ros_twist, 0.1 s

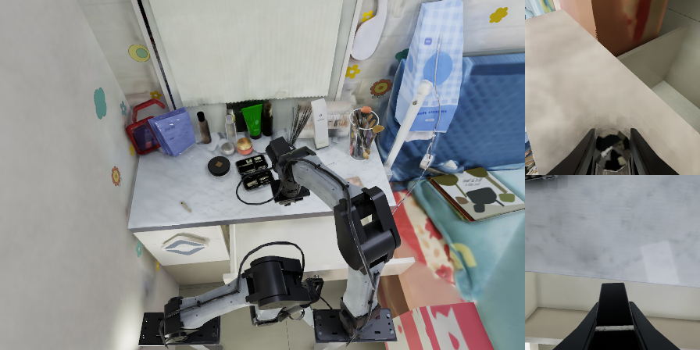R 341 -71 90, 16 2 -99, 20 -98 2, 20. L 138 -163 -102, 51 -71 -49, -2 56 -83, 26. Camera -131 -4 924, 56 1 -83, -1 -100 -2

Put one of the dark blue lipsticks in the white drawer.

right_twist: {linear: {x: 0.000, y: 0.000, z: 0.000}, angular: {x: 0.00, y: 0.00, z: 0.00}}
right_gripper: {position: 0.008}
left_twist: {linear: {x: -0.030, y: -0.003, z: 0.004}, angular: {x: -0.02, y: 0.01, z: -0.03}}
left_gripper: {position: 0.000}
